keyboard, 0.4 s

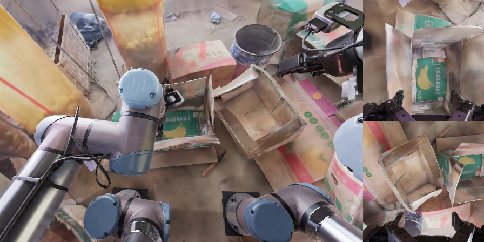R 304 316 294, -2 87 48, -100 -2 0, 88. L -97 515 245, -5 97 24, -9 -24 97, 87. Camera 938, -2 90 43, 100 2 0

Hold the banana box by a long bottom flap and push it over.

L> d24 f9 s41 i3
